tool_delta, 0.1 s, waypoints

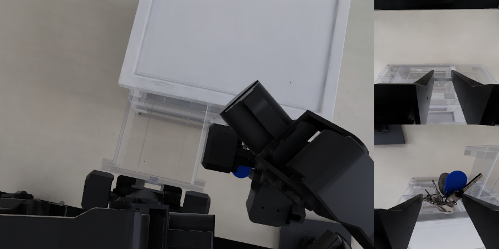R 110 623 75, -7 98 19, -98 -11 18, 62. L -57 689 28, 6 93 37, -98 -2 21, 26. Camera 869, 0 98 19, 100 0 0

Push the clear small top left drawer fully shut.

R499509501497499501494 L506501496500500499494
